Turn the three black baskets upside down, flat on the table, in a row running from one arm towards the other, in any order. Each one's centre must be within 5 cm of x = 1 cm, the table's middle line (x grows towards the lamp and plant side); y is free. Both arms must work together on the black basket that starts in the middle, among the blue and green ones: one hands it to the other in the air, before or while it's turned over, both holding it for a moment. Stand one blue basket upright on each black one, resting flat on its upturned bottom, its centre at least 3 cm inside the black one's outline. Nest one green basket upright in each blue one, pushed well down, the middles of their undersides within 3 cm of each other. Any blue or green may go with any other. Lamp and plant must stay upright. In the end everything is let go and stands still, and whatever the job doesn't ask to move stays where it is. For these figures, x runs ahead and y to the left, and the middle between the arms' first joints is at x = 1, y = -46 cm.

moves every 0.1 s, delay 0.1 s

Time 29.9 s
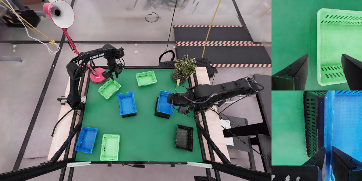C566 R564702314472596507407471522005 L458711369503592460434472431037

R500514500 L502523492
R500509500 L501517493499500500482
R500506500 L501513495499500500482
R500501500500500501518 L500507497500499500471
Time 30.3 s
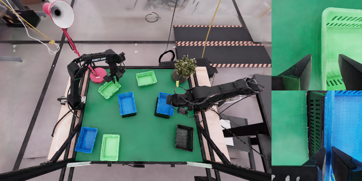C566 R564706314471596505407471521005 L459720366503592460433472431021

R501499500500500500518 L500504498500500500480
R500499500500500500513 L500501499500500500492
hold
R504487499 L500490499500498500500
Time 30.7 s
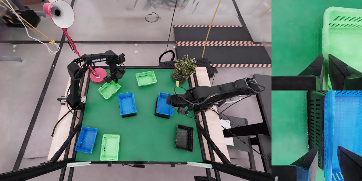C566 R564706314471596505407471521021 L459721366503592460434472430005

R507474498 L499479498501497500500
R508468492498500497500 L498459492502494501497
R508469488497499494500 L497446486503491502497
R501479465494498489510 L497441476504485502497
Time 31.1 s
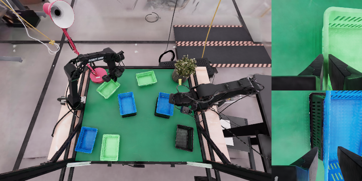C566 R567695311475597503406475521021 L458707363505593463440473425005

R498490445492498483510 L498444469504482501497
R495502433492500481511 L504451460503477500497
R494508431495500480505 L511455456503474500497
R494517431498500480500 L525468456501470498497
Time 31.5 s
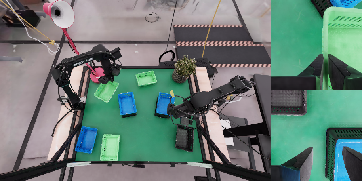C566 R565695286499600493402500520035 L460686349513595471466477409005

R495521434500501480500 L536478460500467496497
R498524453501501483500 L544498471496468495497
R501524469502501487500 L547510480494471494497
R501514487501500493500 L533521492495479496497
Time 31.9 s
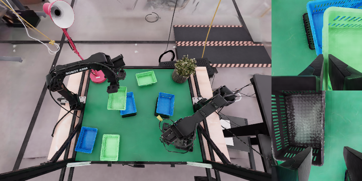C566 R564704266523597494405523522035 L476684337530593479507476403005

R501504496 L520524496496486497497
L508516501498494498497
L503505500
hold
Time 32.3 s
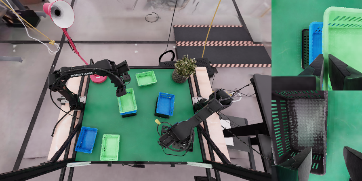C566 R564705265525597494406525522035 L481690336534592480518473405005

hold
hold
R504513499 L500509501
R508526499 L501518502
R509532498 L501522502500501501497
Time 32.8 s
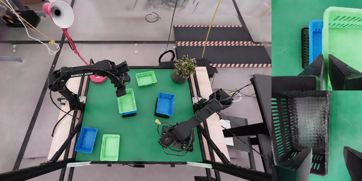C566 R566710265525597495406526521035 L481693336535592480518473405005

R509530498501500500500 L500521501
R506523499501500500483 L500514501
R504516499500500500483 L500509500
R501509499500500500472 L500505500500500500519
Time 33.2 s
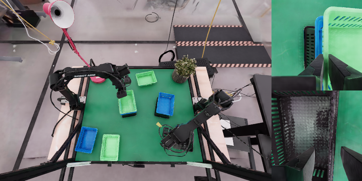C566 R569719265525597495406525521020 L481699336534592480517473405005

R501506500500500500481 L500504500500500500519
R501502500500500500492 L500500500500500500514
R500501500500500500495 L499499500
R500492501500508501495 L494486503
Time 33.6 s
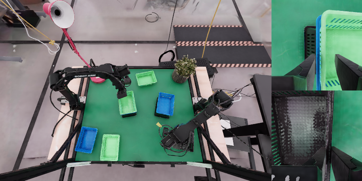C566 R569720264525597495406525521006 L481700336533592480517473405022

R500481501500516504495 L490474505
R495469507500531507495 L490460503499489497519
R490462513499542509495 L492454499497478495519
R482462523497547509495 L500451489492466490533
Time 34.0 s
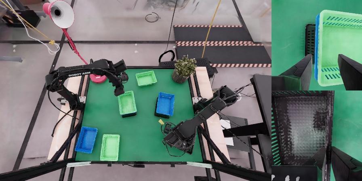C566 R566709267512598487419517556006 L477686338539591484530471409039

R477465529496547509495 L506451480487459486523
R473469535495546508495 L513456474481457483530
R471470537494545508495 L515460474477458481518
R467473541492545508495 L519468475472463480510
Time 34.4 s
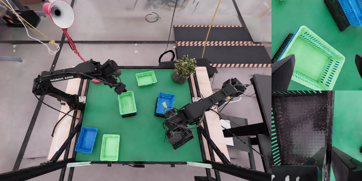C566 R556696280490597480467516593006 L482668329564577496564445447077

R466473542490544509495 L521472476468466478500
R466476543488544509495 L520486485473474483500
R466477543487543509495 L518496490479482487500
R466479543485542509495 L510502497490492494500
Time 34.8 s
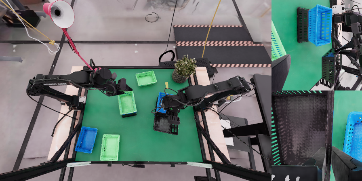C566 R542686297465591479523530592006 L490662322581558501558419496078

R466480543484542509495 L503500499497498497500
R467483539482543510495
R469486537480544511495
R473492530478543513495
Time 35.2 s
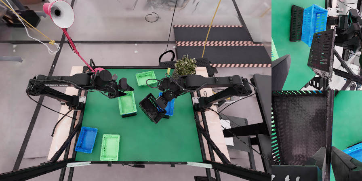C566 R529679313442580486563555554006 L491662322583556501556417500078

R477497524477542514495
R484502514480533512495
R490504507484525509495
R495503502493512505495
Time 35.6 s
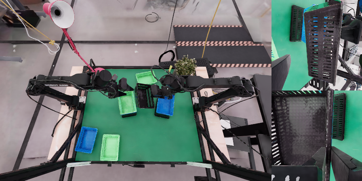C566 R522679320427568497568573508006 L491662322583556501556417500078

R498501500498504502495
hold
hold
hold
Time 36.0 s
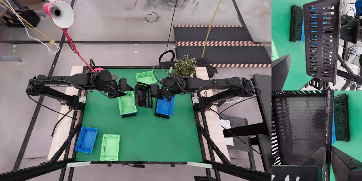C566 R522679320425566500566575500006 L491662322583556501556417500078

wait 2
L511509500
L521518499
L526522499
L525520499
L520513500500500499492
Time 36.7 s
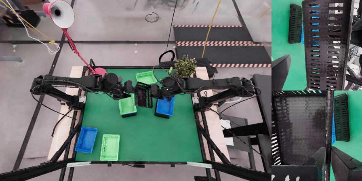C566 R522679320425566500566575500006 L500669321583556501556417500078

L514508500500500499492
L508504500500500499467
L504503500500500500471
L502500500500500500483
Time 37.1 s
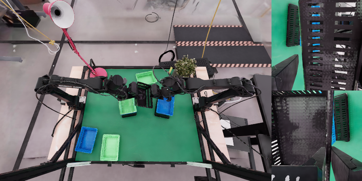C566 R522679320425566500566575500006 L504672321583555501555417500053

L501500500500500500490
L501499500500500500490
L501501500500500500490
hold
hold
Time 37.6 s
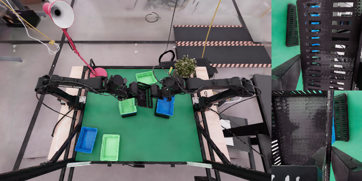C566 R522680320425566500566575500006 L504672321583556501556417500053

R501499500500500500531
R501498500500500500531
R510490500500500500524
R520484500500500499505
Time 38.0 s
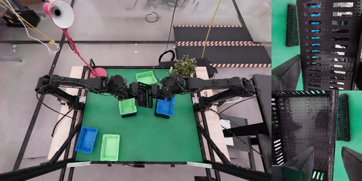C566 R523678320424566500566576500035 L504672321583556501556417500053

R532474500499501499500 L490493499507503501490
R539469500499502498500 L481489497514507503490
R529481506494512492500 L463485492526514505490
R517496512488523487500 L449484488533518506490
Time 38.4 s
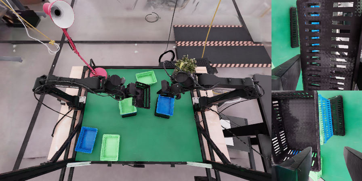C566 R534668320426567501567574497035 L498669320582558502557419485053

R502518527486531484500 L441490486537521507490
R493532539486534483500 L439494485537521507490
R487542545488533484500 L439501485538522508490
R484543545490531487500 L440504487539523508490
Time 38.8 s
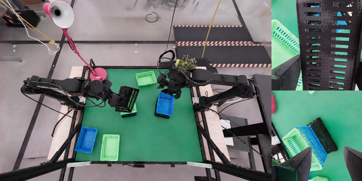C566 R534678335449585516569551450035 L472664313577563509548451427053

R482546545493530488500 L443511489541525509490
R481545545494530488500 L445515491541526509490
R482543542495533487500 L451521493542527509490
R483541539495536487500 L456525494543527510490
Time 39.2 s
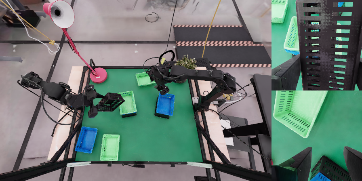C566 R526696353473593525549535420035 L450670309574565517517506402053

R490528526498531489500 L466531498544528510490
R495516513499525492500 L473535501545529511490
R499506504500513495500 L486539506545529511490
R500503501500504498500 L496542508545528511490
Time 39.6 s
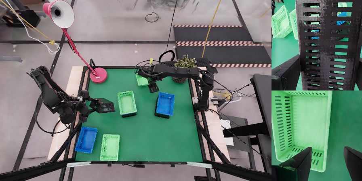C566 R523704360493596529523529407035 L440681309573563526480556420053

L512545513543526510490
L523545515541525510490
R502501499 L523538513525515506490
L519532509510506503490
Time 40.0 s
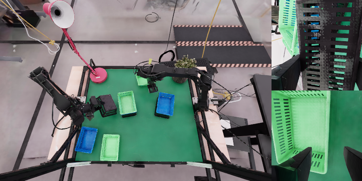C566 R523705360494596529521529407035 L445699314575557533449582473053

L510517504
L504505501
hold
hold
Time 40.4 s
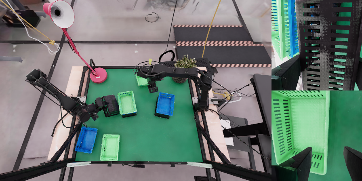C566 R523705360494596529521529407035 L448705315575557534447582478053

hold
hold
R499514504 L497507500
R497526509499500500500 L495516500
R497532510 L496518500
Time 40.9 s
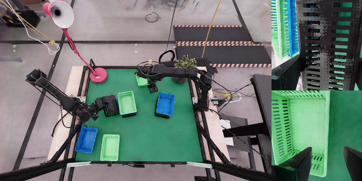C566 R523710361494596529521529407035 L447708315575557534447582478053

R497530510 L498515500
R498523507499500500483 L499509500
R499516505499500500483 L500505500
R499508502500500501471 L500502500500500499527
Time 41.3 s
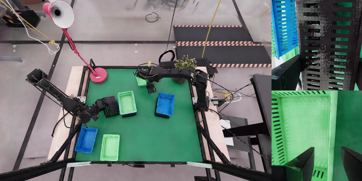C566 R522719365494596527521528406020 L447712315575557534447582478053

R499505501500500500480 L499502499500500499527
R500503500500500500492 L497502499500500500519
L496503498
R501487499 L492507496
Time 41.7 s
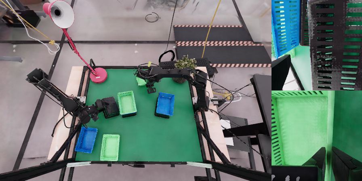C566 R522720365494596528521528406005 L446712315575557534448582478078

R502474498 L489509494
R508454490500497500496 L487511494
R515441482499493500496 L487511494
R525442469499485500496 L489509495
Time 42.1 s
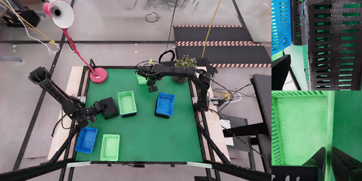C566 R525704361493596527525528407005 L442716312575556534448583478078

R531450460499478499496 L491507496
R537464452499472499496 L488501495
R541473449499469499496 L484497493
R543483446499467499496 L486484495499499501500
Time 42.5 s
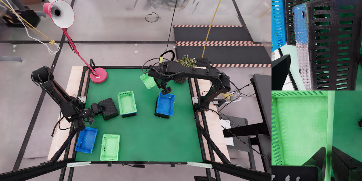C566 R539687343485596522557526422005 L437717310576556534448583479078

R543489445499466499496 L491474497498498502500
R543499446499464500496 L493471492490492510485
R542505446499462500496 L492474488481486516485
R531513461500468500496 L489479480474481520479
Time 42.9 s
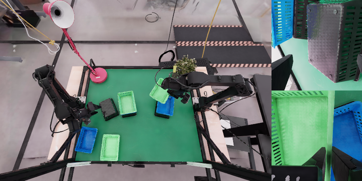C566 R557685320477597511588525459005 L433706307564569533442572462065

R519517475500474501496 L486484476473479521487
R508511490500486501496 L485489473472477521482
R502502496500495501496 L485492472473477521488
L484495470473477521488
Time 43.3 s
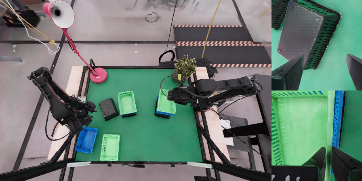C566 R562690314475597505595526481005 L428702298537591520444539427045

L484497469473476521494
L485503471473477521500
L487507472474478520500
L491511479480483516500
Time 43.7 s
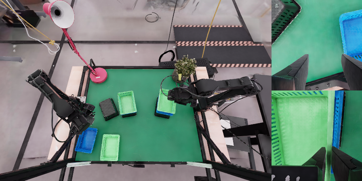C566 R562689314475597505594526480005 L422702285504599487473489404037

L494512486485487512500
L497508495493494506500
L499502498498498502500
hold
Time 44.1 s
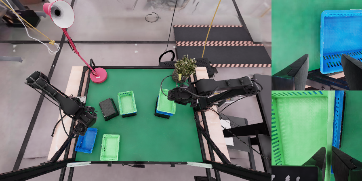C566 R562689314474597505594526480005 L420705282496597475486474404037

hold
hold
hold
R502510500 L498513496
R503519500500501501496 L496527492499500500500
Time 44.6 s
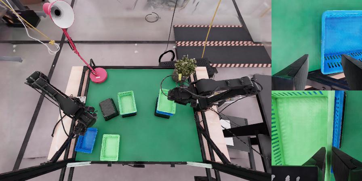C566 R562690314474597505594526480005 L420706281496597475486475404037

R504522501 L496533491
R502520500500500501496 L497531491
R500514500 L499522493499500500482
R501510500 L499516495499500500482
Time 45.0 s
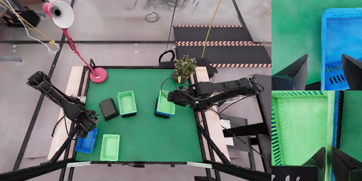C566 R563698314473596506594528479005 L419718277497596474486474405030

R500505500500500500518 L500509498500500500471
R500503500500500500518 L500505499500500501480
R501500500500500500514 L500502500500500501492
R501499500
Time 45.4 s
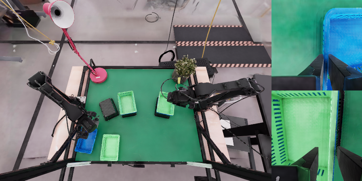C566 R563699314473596506594528479021 L419720277496596473487473405005

R505486499 L500490503
R508473499 L501478506
R506457500496502511540 L508468524501495499497
R505451501493505520540 L516463540501490499497
